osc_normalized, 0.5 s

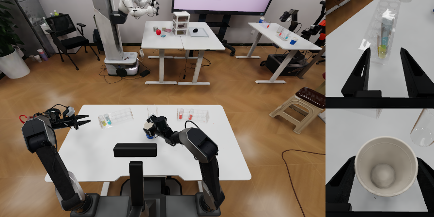R 388 -6 123, 65 56 -51, 65 -76 -1, 76. L 426 396 150, 53 -77 -35, -82 -57 0, 41. Camera -120 -69 856, 67 -2 -74, -1 -100 2

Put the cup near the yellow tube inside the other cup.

[-0.003, 0.003, -0.049, 0.000, 0.000, 0.000, -0.55, 0.000, 0.000, 0.000, 0.000, 0.000, 0.000, 0.12]
